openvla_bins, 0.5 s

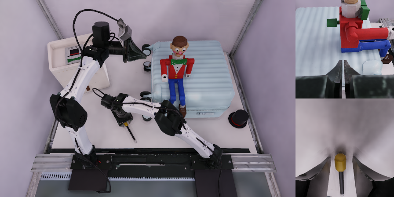R -128 139 1040, -7 35 93, 86 -45 23, 36. L -18 -193 803, 100 3 5, 0 85 -53, 0. Camera 971, -4 -52 -85

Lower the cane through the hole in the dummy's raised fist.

128 129 130 128 129 127 0 128 128 128 128 128 128 0
